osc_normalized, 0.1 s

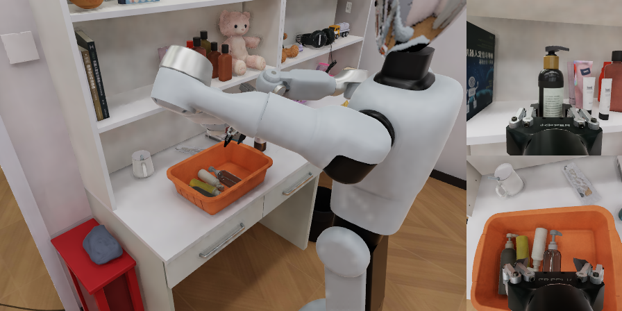R 561 -99 187, 39 23 -89, -3 -97 -26, 84. L 721 50 423, 97 -26 -2, -26 -97 1, 41. Camera -159 778 835, 54 -66 -53, -78 -63 0

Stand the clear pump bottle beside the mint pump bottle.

[-0.041, 0.011, -0.056, 0.009, 0.082, 0.010, -0.65, 0.092, -0.032, 0.003, 0.000, 0.000, 0.000, 0.55]
